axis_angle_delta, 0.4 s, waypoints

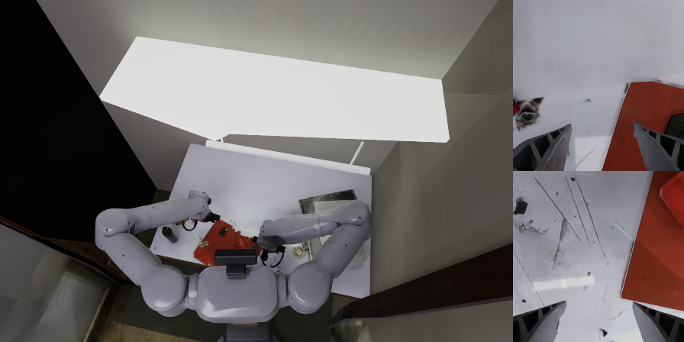R 229 -110 69, 7 0 -100, 35 94 3, 47. L 367 166 59, 12 -3 -99, -26 -96 0, 44. Camera -126 -44 1390, 49 -2 -87, -2 -100 1

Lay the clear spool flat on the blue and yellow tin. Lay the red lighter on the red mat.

right position: -0.2 -10.0 0.1; rotation: -0.09 0.01 -1.00 36.6; gripper: 4.8
left position: 4.6 7.3 0.0; rotation: -0.02 -0.07 1.00 23.2
